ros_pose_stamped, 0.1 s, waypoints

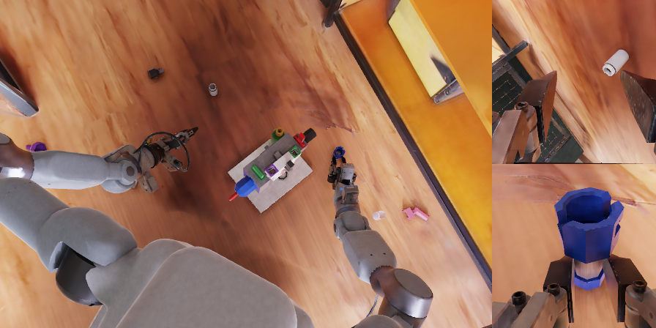R 565 -121 24, 77 39 -50, 46 -89 1, 21. L 376 330 182, 79 -22 -58, -31 67 -68, 47. Camera 122 3 1427, 19 10 -98, 46 -89 0
right_pose: {position: {x: 0.5653, y: -0.1208, z: 0.0241}, orientation: {x: -0.841, y: -0.206, z: -0.487, w: 0.115}}
right_gripper: {position: 0.0213}
left_pose: {position: {x: 0.3757, y: 0.3301, z: 0.1824}, orientation: {x: -0.307, y: 0.834, z: -0.269, w: 0.372}}
left_gripper: {position: 0.0471}

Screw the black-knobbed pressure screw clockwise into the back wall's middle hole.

right_pose: {position: {x: 0.5653, y: -0.1210, z: 0.0241}, orientation: {x: -0.841, y: -0.205, z: -0.488, w: 0.115}}
right_gripper: {position: 0.0000}
left_pose: {position: {x: 0.3986, y: 0.3708, z: 0.1634}, orientation: {x: -0.391, y: 0.797, z: -0.263, w: 0.378}}
left_gripper: {position: 0.0462}
